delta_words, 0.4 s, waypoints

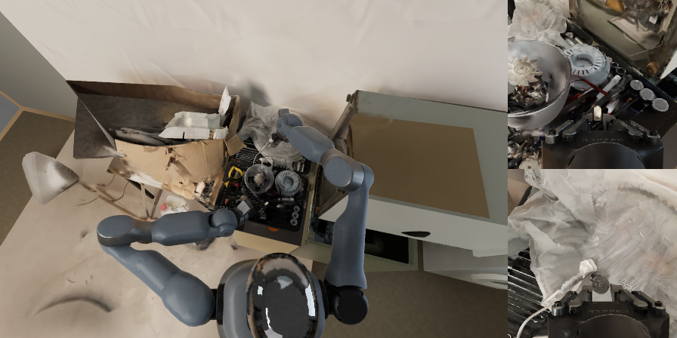R 138 1109 649, -5 95 31, 99 1 14, 26. L 65 1123 311, 56 71 43, 61 0 -79, 16. Camera 1201, 1 92 40, 100 -1 0

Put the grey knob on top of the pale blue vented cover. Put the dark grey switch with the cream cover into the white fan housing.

R right 24 up 7 near 81 tipnear 3 ccw 8 tipright 3 close 26 L left 6 up 68 away 30 cw 11 close 16
